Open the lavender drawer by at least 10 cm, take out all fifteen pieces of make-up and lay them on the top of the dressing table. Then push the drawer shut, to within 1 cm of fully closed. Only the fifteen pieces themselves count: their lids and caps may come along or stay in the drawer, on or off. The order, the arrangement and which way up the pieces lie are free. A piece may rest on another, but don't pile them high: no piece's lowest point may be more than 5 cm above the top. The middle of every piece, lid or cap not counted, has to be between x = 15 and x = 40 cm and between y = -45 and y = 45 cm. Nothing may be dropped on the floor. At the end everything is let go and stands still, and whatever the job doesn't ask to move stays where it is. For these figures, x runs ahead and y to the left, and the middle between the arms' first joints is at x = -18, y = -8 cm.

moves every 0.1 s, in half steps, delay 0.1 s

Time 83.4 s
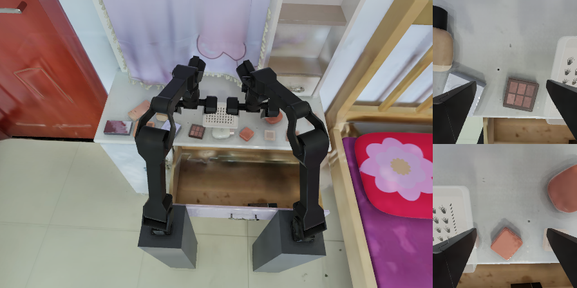C560 R534699399501598520600501494081 L478701401494598521600506497082

R482550566496500503500 L499548567
R485560535494500503500 L502562536496502499500
R492554511 L504554512
R490536504 L505534503
R500516498 L498514500
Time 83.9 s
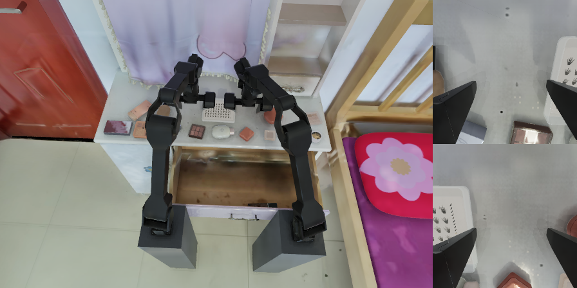C560 R532711411500598517600501494081 L477713413495598518600506497082

R508506497 L490504502
R516500497 L482500501
R524498498 L476498500
R516500499 L482498499
R504500499 L492500499
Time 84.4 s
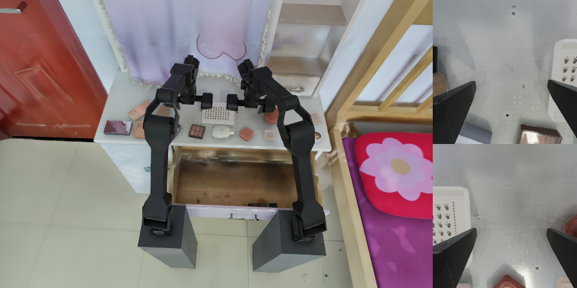C560 R535712411498598518600502495081 L474714413496598519600505496084

hold
hold
hold
hold
R502484500 L500482500
R500464498 L500466498
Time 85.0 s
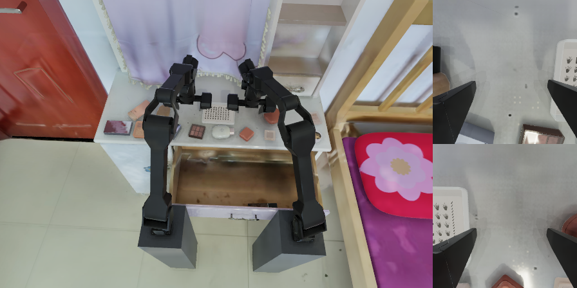C560 R535712411498598518600503495081 L474714413496598519600505495084

R501444494498498498500 L501444496498500500500
R508432487496498499500 L504434489
R525458452489498498500 L520450458492500499500
R542486420487498496500 L533476430488500500500
R554520394485498496500 L547506401486500500500
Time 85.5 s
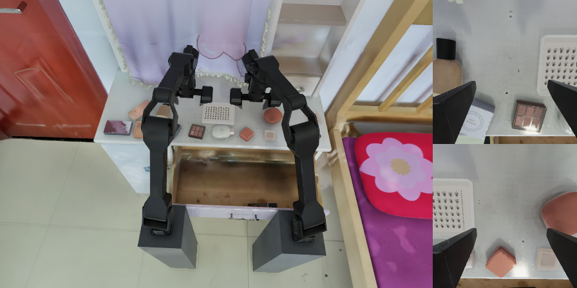C560 R538700404499599513600501496081 L476702408496599515600504495084

R558536383485498496500 L553524388486500498500
R562544379485498496500 L554534382486500498500
R560544381485498496500 L554534382486500498500
R560540381485498496500 L554534382488500500500
R562542379483498497500 L554534384488500500500
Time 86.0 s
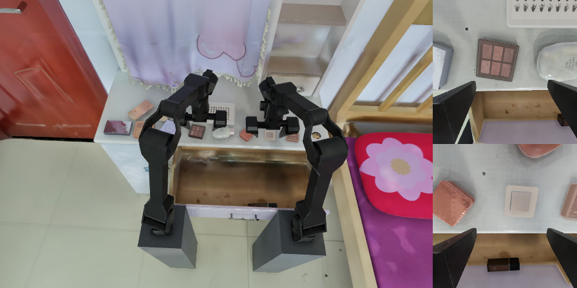C560 R553708375502600500600498498081 L489707380497600503600503494084

R562542379483498497500 L554534382486498498500
R560542381485498496500 L554532382486498498500
R560540379485498496500 L554532384488500498500
R560540379485498496500 L554532382486500498500
R560548383483498497500 L554534382486500500500
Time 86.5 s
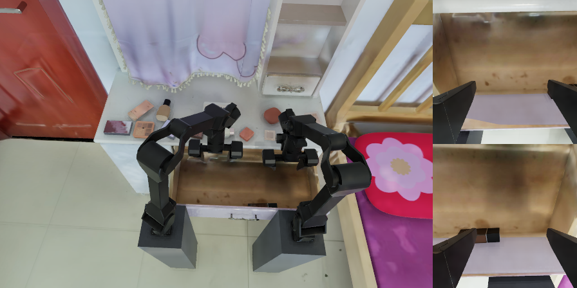C560 R568718345505599487600495499081 L503715350498600492600502494084

R559556387483498497500 L553534384486500500500
R545576412485498496500 L548554395486500498500
R532592436487498496500 L545574404486500498500
R515576469493498497500 L530592434488498500500
R507554491 L518600459490500500500
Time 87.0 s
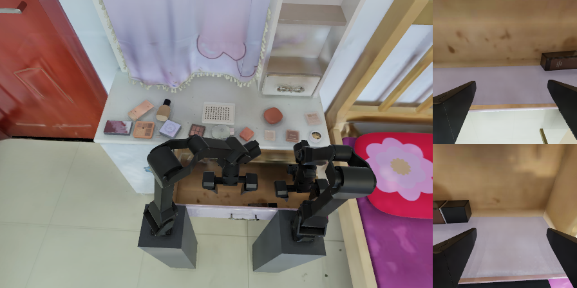C560 R579735323507597476600493502081 L515728324499598480600500495084

R500526500 L505580483494500499500
R500510500 L501554496
L500522500
L498508498
hold
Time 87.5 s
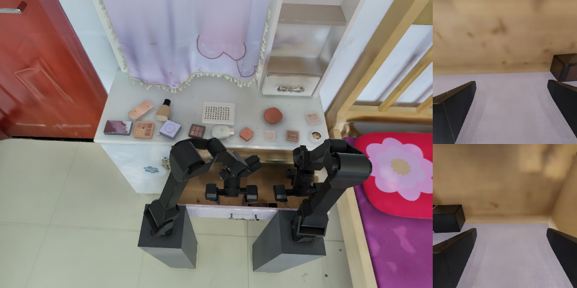C560 R579740323508597476600493502081 L516743321500597476600499495084

hold
R497510494496506501500 L502514500496500503500
R493520491494510499500 L506526497494498503500
R493530491496508499500 L508534499
R496536499 L506536501
R498540500 L502538500
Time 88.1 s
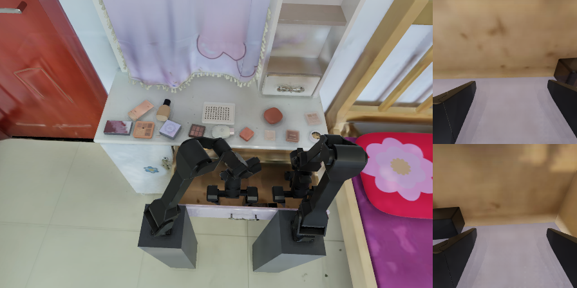C560 R578745321508596472600491498081 L517748320498597474600500495084

R496540501 L504536501
R489526498 L512524500
R481512497 L520510501
R479504497 L523502502
R480502499 L518502501
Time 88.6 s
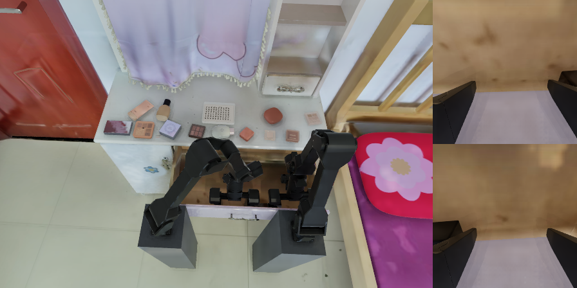C560 R576751322508596473600491498081 L520754320499597474600500495084

R488500500 L510500500
R496500499 L506500499
L508500501
L507500503
L507500503
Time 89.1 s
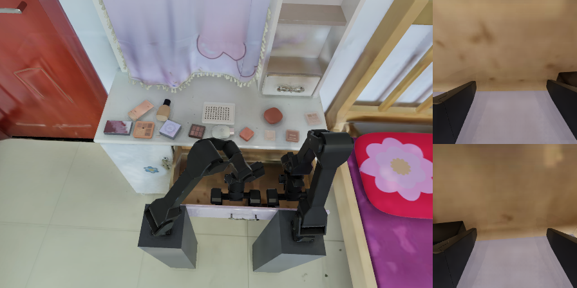C560 R575751321509596472599490498081 L520754320497596474600502495083

R496500499 L507498503
R496500499 L509498505
L507500503
L506500501
L507498503
R492484501 L512482502
R486468500 L518466501
R484436503503500508500 L517430507503498493500
R487410506504500512500 L512404510507496491500
R473398535509500517505 L498390537510498488500
R461394561515500516505 L484388563514496488500
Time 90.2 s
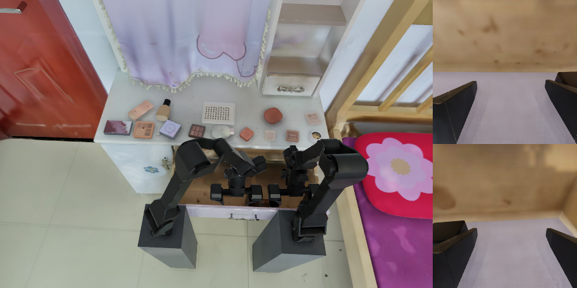C560 R573737323507596474600492498080 L519740321497597475600502497081

R445414590517500518505 L473406595518496487500
R438434605517500516505 L465428609518498489500
R431448616519500517505 L458444618518498489500
R432452618519498517505 L458446620518498489500
R432452618518498511505 L456446620519500491500
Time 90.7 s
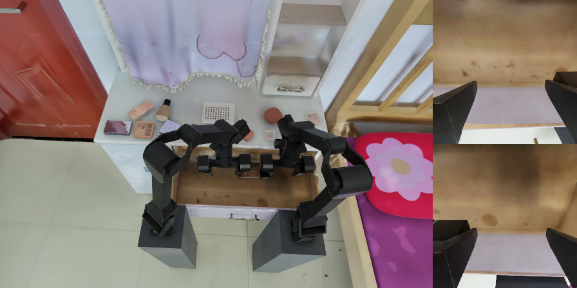C560 R561719347496599489600503497080 L509721346504599489600496501081

R431448616517500507505 L454444621519504493500
R431446614517502505505 L454444621519504495500
R431446616517500503505 L454444621518504497500
R433446614517500503505 L452444619518504497500
R431446614517500503505 L452444619518504497500
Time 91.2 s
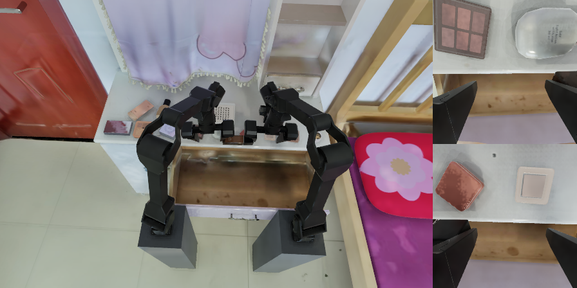C560 R547707376493600503600507497080 L495709376506600503600494499081

R431450612517500503505 L452448619518504497500
R431452614517500503505 L452450621518504497500
R439478599511500504505 L462478603510504498500
R446506583503500504505 L469506586
R463546548494498503505 L488544553495504497500
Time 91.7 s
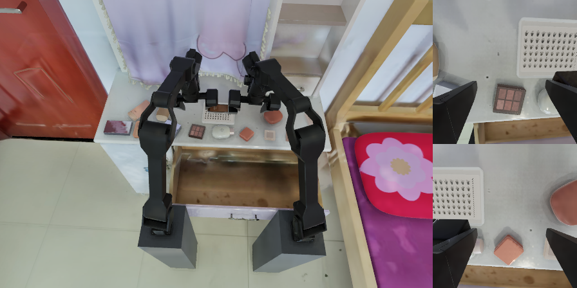C560 R533698403493599515600508496080 L481700404506599515600494497081

R474568524490498504505 L498568529489504498500
R483562505490498504505 L507560509491504497500
R488542500496498503505 L511540502
R500516498500498502505 L500516500
R514506496500498502505 L486506500
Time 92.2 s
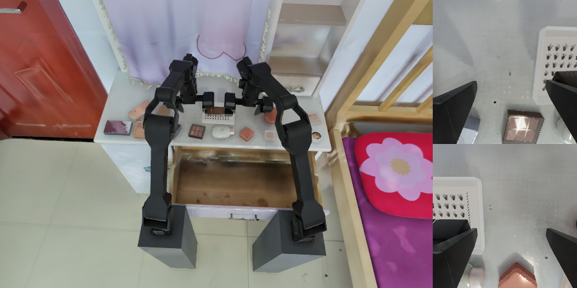C560 R531711408492599509600509495080 L479713409507599509600493496081

R518498497 L480498503
R524496498 L476494502
R516498499 L484496503
R506498499 L496498501
hold
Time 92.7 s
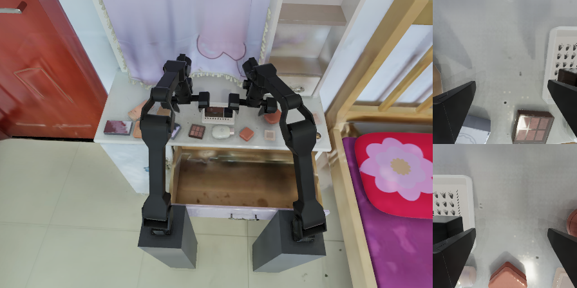C560 R534711408490599509599511496083 L475712410509599510599491495084

hold
hold
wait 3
R500482500 L500484500
R502464500 L500468498
R507436493502500498500 L501442496502500502460
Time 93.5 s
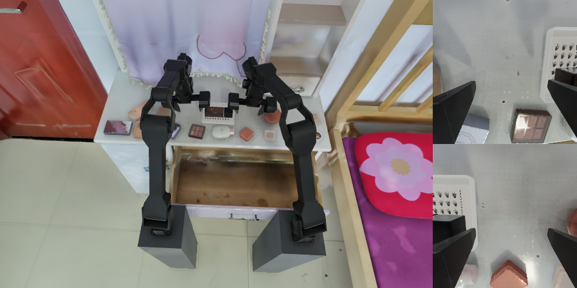C560 R534709408490599509599511497083 L475711410509599510599491494084

R512416486504500497500 L502422489502500502460
R542430459506500497500 L510444462505498503460
R571452436507500495500 L518476436507498503460
R594474416509502494500 L529514402507500503473
R599478409509502494500 L532528385509500503486
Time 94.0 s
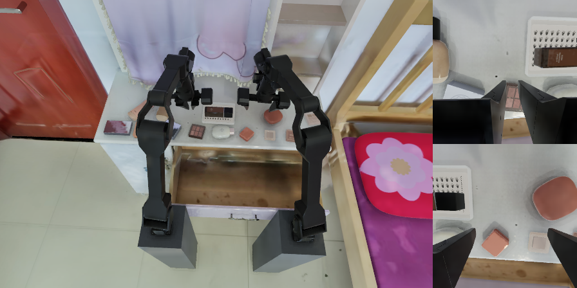C560 R544693398492599514600509497083 L478699400508599513600493495007

R600476405509500494500 L536536373509500503500
R602476405509500493500 L536536373509498503500
R602476405509500493500 L536534373509498503500
R602476405509502494500 L536534373509498503500
R601474407509502494500 L536534373509498505500
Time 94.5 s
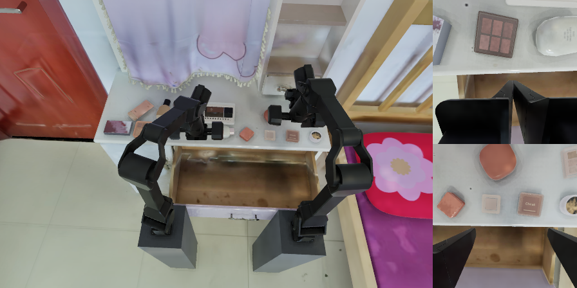C560 R569686375497597523600504496083 L487707369506598521600495495000

R599474409509500494500 L536534373509500505500
R577496427507500495500 L535532373509500503500
R560518444508500497500 L535534375509500503500
R531536469 L537532375509498503500
R516542485 L536532373511498502500
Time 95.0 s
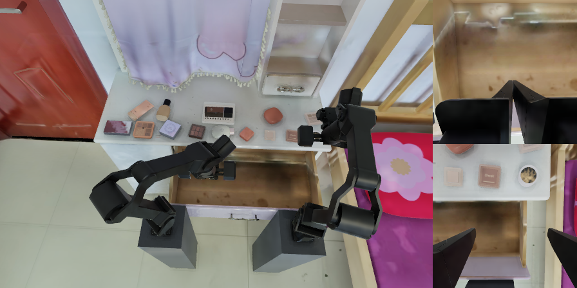C560 R589685356501596530600500496083 L497714337503596529600499495000

R502526498 L537530375511498502500
R502508500 L535530375509498503500
L529542400508500501500
L522556424508500501500
L510564464506500501500
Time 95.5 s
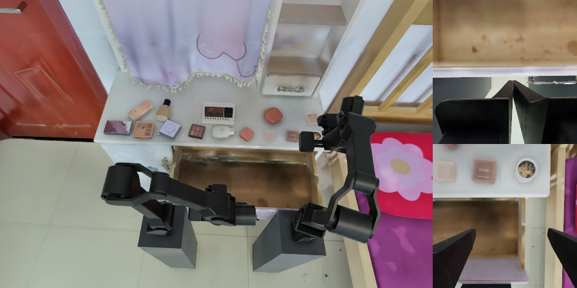C560 R590689355501595530600500496083 L505723309500593536600501496000

L504566489504498501500
L499542516
L500518528
L497504521
L497502509
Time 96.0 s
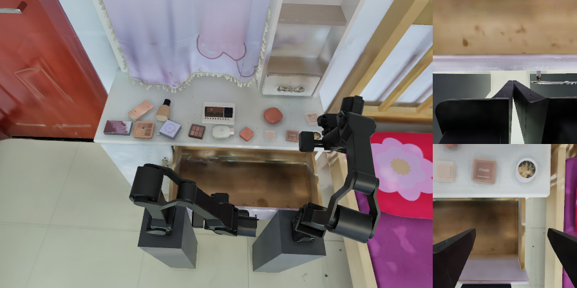C560 R590689355501595530600501496083 L506734309499592538600502496000

hold
hold
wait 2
L497500507
L500500512
L499500520504500497500
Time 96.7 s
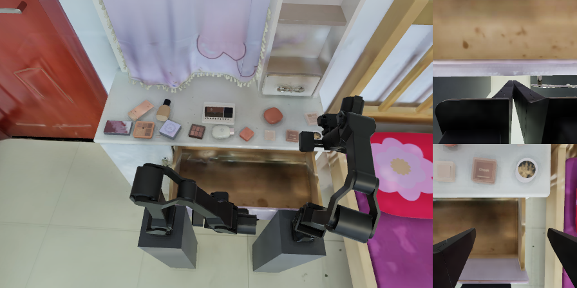C560 R590689355501595530600501496083 L505734310499592538600502497000

L502500526
L500500540507500495500
L503498554511502494500
L503498581515502490500
L504496603516502487500
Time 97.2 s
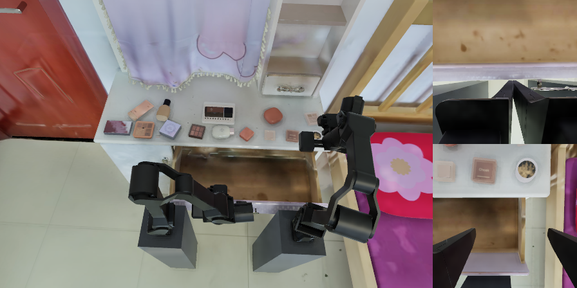C560 R590689355501595530600501496083 L506734318503591541600498495000

L506496612518502487500
L508496612518502487500
L506496614520502487500
L508494616520502485500
L508492614520502485500
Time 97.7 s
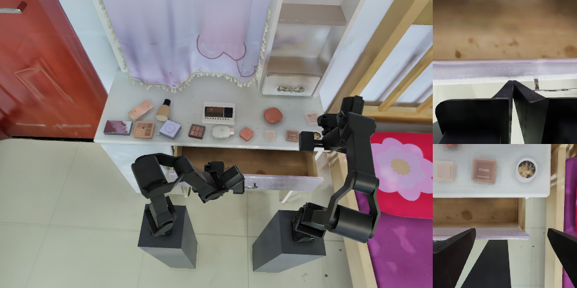C560 R590689355501595530600501496083 L507735345514583553599488492000

L508492616518502485500
L507492598517500489500
L507492580515500490500
L506492552509500494500
L504492538
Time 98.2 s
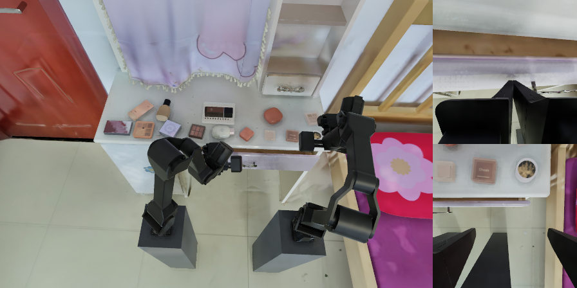C560 R590689355501595530600501496083 L508735367522575562597480489000

L504494526
L504492526
L505494517
L504494512
L505494507
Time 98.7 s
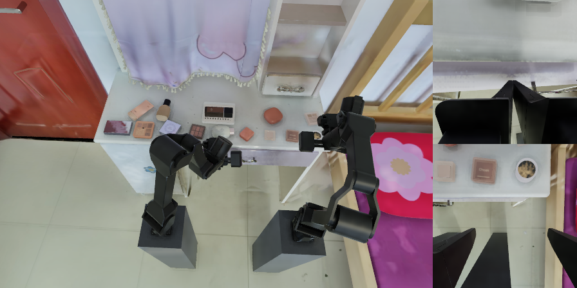C560 R590689355501595530600501496083 L509735371522575562597480489000

L503494506
L505492507
L505492507
L505492507
L505494507
L502490489
L502484471
L492460451502500498540
L479444434500500500540
L466422441498500502540
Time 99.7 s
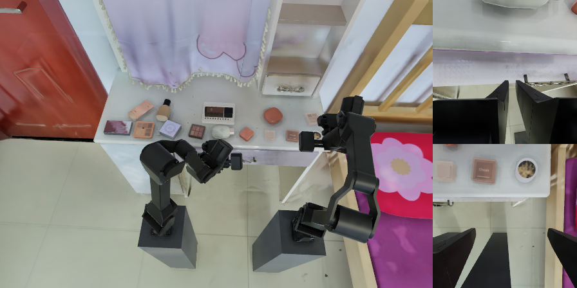C560 R590689355501595530600501496083 L508728365524573564597479488019

L462406451500500500540
L468424467500500500537
L478448477500500500526
L493474491
L498490498
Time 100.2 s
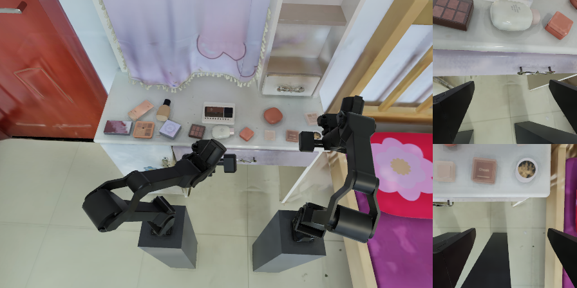C560 R590689355501595530600501496083 L501712356523574564597479489087

hold
hold
hold
hold
hold
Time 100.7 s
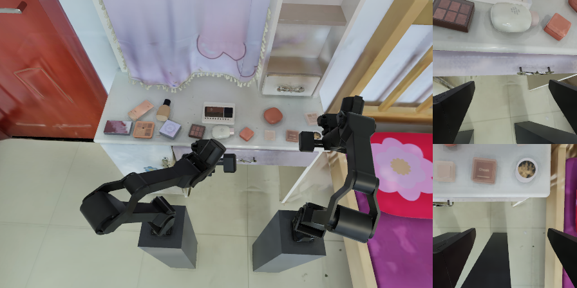C560 R590689355501595530600501496083 L501711356523574564597479489086

hold
hold
hold
hold
hold
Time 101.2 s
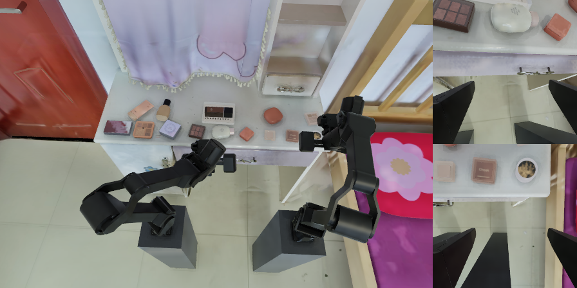C560 R590689355501595530600501496083 L501711356523573564597479489086

hold
hold
hold
hold
hold
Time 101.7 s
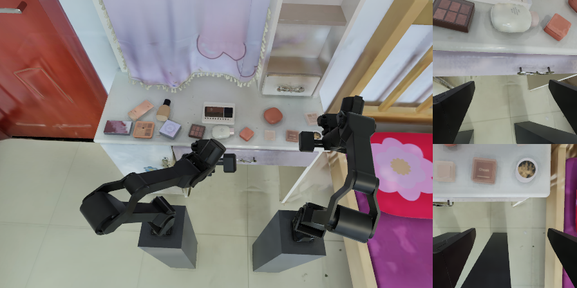C560 R590689355501595530600501496083 L501711356523573564597479489086

done
